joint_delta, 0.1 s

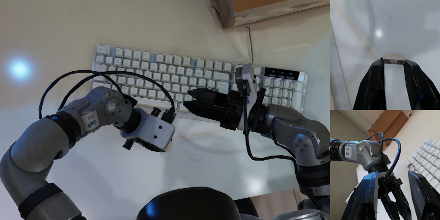R joints -7 -24 -8 -20 67 56 33, 251 -48 132, 45 89 -4, 58 -32 -74, 34. L joints -86 46 -113 10 -43 -18 -49, 190 13 19, -44 -54 -72, -79 61 3, 21. Camera 107 27 953, 16 -3 -99, -18 -98 0

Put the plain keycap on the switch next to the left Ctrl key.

R500500500500500500500501 L467522507462479513486492
